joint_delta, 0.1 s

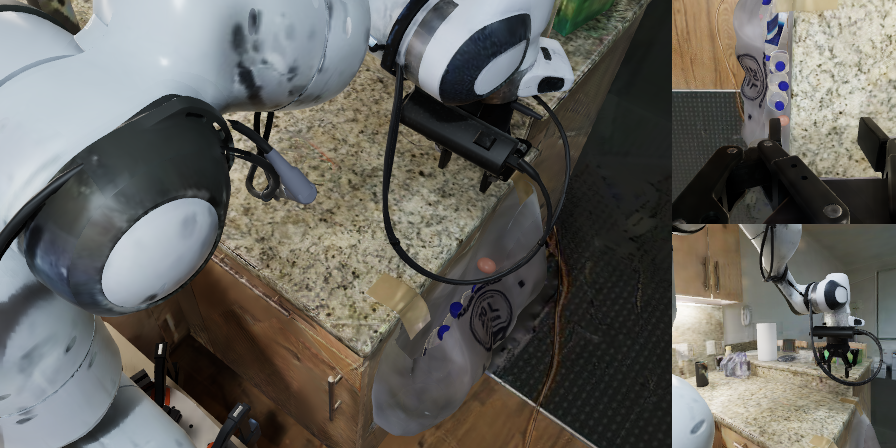R joints -1 1 -5 -122 1 124 -7, 544 -55 198, 2 1 -100, -2 100 1, 60. Camera -9 -287 882, 45 37 -81, 64 -77 0

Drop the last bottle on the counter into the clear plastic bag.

R501518500524495478514501
